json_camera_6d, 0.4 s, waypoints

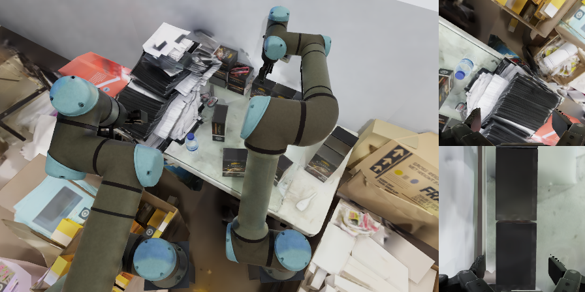R 215 -320 1178, -1 51 86, -50 74 -45, 80. L -285 -75 776, -5 6 100, -100 5 -5, 87. Camera 1041, 0 -51 -86
{"right": {"position": [0.215, -0.320, 1.178], "rotation": [0.867, 0.431, -0.249, -0.498, 0.744, -0.445], "gripper": 0.080}, "left": {"position": [-0.285, -0.075, 0.776], "rotation": [0.051, 0.997, -0.056, -0.998, 0.048, -0.049], "gripper": 0.087}}

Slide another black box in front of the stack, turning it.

{"right": {"position": [0.124, -0.271, 1.145], "rotation": [0.560, 0.715, -0.419, -0.829, 0.480, -0.288], "gripper": 0.080}, "left": {"position": [-0.285, -0.075, 0.776], "rotation": [0.051, 0.997, -0.056, -0.998, 0.048, -0.049], "gripper": 0.087}}
